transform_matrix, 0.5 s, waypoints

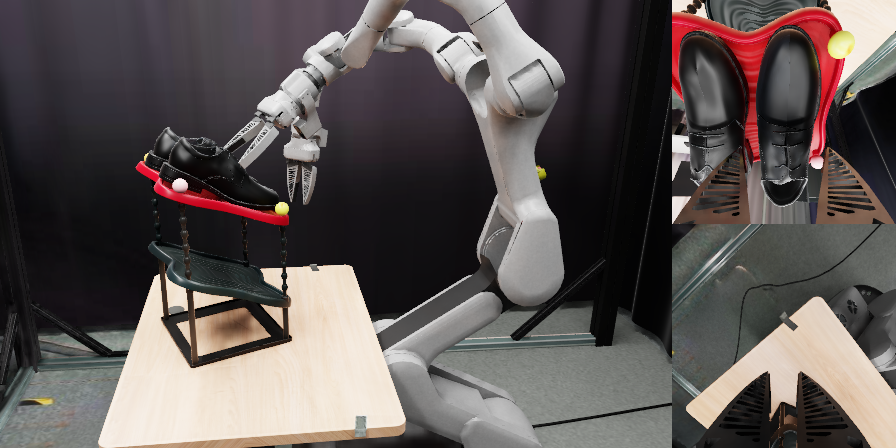R 433 -367 236, 9 10 -99, -77 63 -1, 36. L 590 2 458, 72 30 -63, -39 92 0, 104. Camera 504 1446 816, -9 -94 -34, -100 10 0
right matrix: -0.627 -0.773 0.092 0.433 -0.766 0.634 0.104 -0.367 -0.139 -0.005 -0.990 0.236; gripper: 0.036
left matrix: -0.577 -0.387 0.720 0.590 -0.243 0.922 0.301 0.002 -0.780 -0.002 -0.626 0.458; gripper: 0.104

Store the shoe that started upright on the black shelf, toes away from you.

right matrix: -0.628 -0.773 0.093 0.434 -0.766 0.635 0.104 -0.367 -0.139 -0.006 -0.990 0.236; gripper: 0.037
left matrix: -0.596 -0.370 0.713 0.625 -0.232 0.929 0.288 0.016 -0.769 0.006 -0.639 0.419; gripper: 0.103
